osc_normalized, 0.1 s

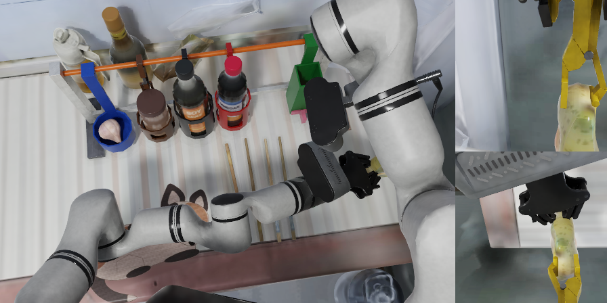R 421 -240 292, 7 -54 -84, 95 29 -11, 37. L 407 -228 147, 53 -77 -36, -83 -56 -3, 10. Camera 137 6 892, 31 7 -95, 21 -98 0

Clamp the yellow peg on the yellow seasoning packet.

[-0.001, 0.003, -0.019, 0.000, 0.000, 0.000, 1.00, 0.000, 0.000, 0.000, 0.000, 0.000, 0.000, 1.00]
